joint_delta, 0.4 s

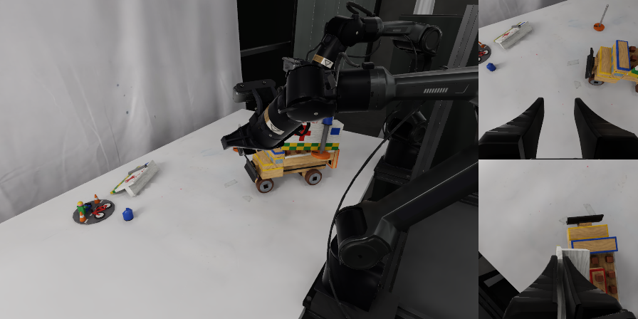R joints 60 100 -94 -4 64 17, 231 64 250, 31 33 -89, 69 -72 -3, 5. L joints 24 53 -39 -43 58 67, 239 253 239, 63 -36 -68, -49 -87 1, 35. Camera -47 715 497, 50 -73 -47, -83 -56 0

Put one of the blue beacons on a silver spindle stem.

R539483610507436495495 L500500500500500500501
